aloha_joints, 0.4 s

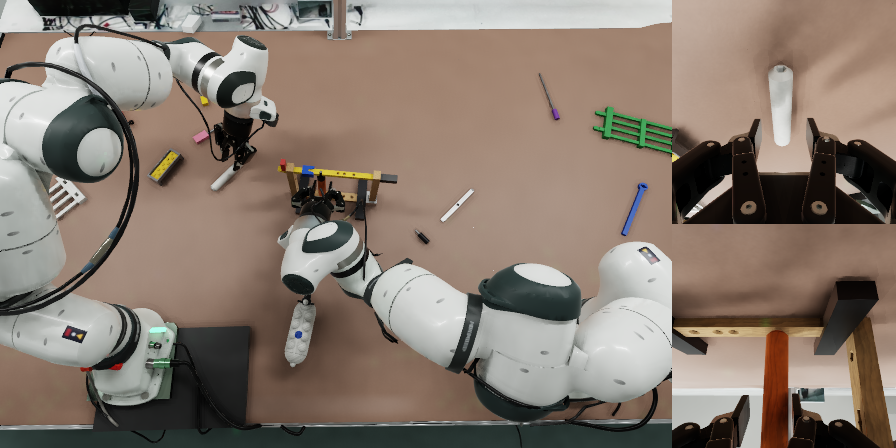R joints 111 57 -46 -100 -40 140 -58, 380 62 83, 86 -13 -49, 14 99 -2, 39. L joints -19 37 -10 -102 14 108 5, 470 323 52, -38 32 -87, -65 -76 1, 44. Camera -85 30 1055, 34 0 -94, -1 -100 0
[-0.324, 0.638, -0.173, -1.780, 0.237, 1.887, 0.089, 0.50, 1.939, 1.003, -0.809, -1.747, -0.692, 2.447, -1.018, 0.44]

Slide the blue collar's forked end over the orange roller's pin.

[-0.324, 0.638, -0.173, -1.780, 0.237, 1.887, 0.089, 0.50, 1.947, 0.998, -0.815, -1.747, -0.696, 2.451, -1.003, 0.44]
